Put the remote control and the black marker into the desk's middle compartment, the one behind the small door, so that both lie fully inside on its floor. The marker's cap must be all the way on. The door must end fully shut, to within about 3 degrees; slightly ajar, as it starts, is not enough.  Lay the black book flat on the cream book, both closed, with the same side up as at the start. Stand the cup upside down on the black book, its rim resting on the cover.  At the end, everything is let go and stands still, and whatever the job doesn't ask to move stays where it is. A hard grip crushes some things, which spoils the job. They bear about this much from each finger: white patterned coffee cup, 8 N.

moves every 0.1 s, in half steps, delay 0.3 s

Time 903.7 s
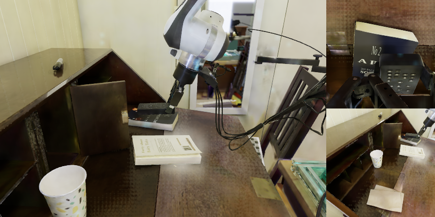C524 R503588443463593500502501400059e580460363

R508478364501448496490
R495484351501450498490
R486488344500450500490
R462492348500468503490
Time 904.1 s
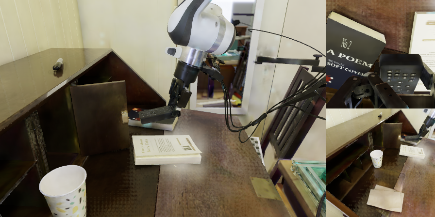C524 R506585427470595491528500404059e586455359

R445496357499488504490
R427500386501514506490
R416506410502536507490
R409508431502550507490
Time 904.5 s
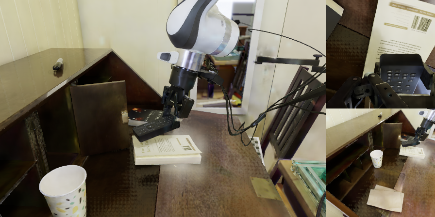C524 R501585404473595484546498411059e590453354

R406514441501556508490
R404522447499558507490
R399526451499558507490
R387536456501558508490
